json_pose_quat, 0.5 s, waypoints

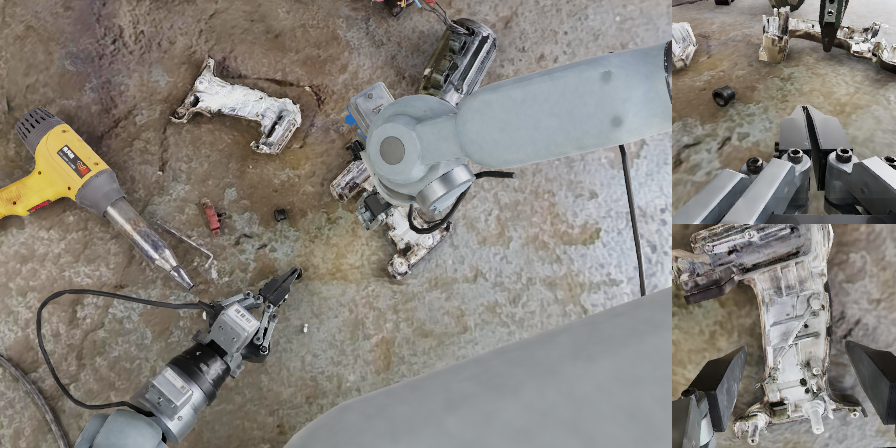R 322 -117 22, 1 0 -100, 20 -98 0, 66. L 285 33 29, 48 -82 -31, -86 -50 0, 3. Camera 106 40 1189, 19 -7 -98, -33 -94 0
{"right": {"position": [0.322, -0.117, 0.022], "rotation": [0.002, 0.995, 0.102, 0.002], "gripper": 0.066}, "left": {"position": [0.285, 0.033, 0.029], "rotation": [0.292, 0.701, -0.404, 0.511], "gripper": 0.003}}

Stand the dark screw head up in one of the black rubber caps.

{"right": {"gripper": 0.067}, "left": {"position": [0.286, 0.033, 0.019], "rotation": [0.291, 0.701, -0.404, 0.510], "gripper": 0.000}}
